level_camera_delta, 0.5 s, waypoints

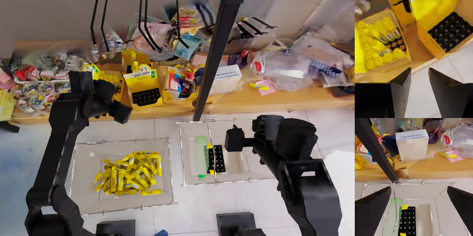R 220 491 159, -5 68 73, 100 3 4, 86. L -245 584 285, 9 85 52, 90 15 -40, 26. Camera 814, 0 93 36, 100 0 0

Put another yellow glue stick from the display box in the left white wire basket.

R500500500 L475503617530521510501
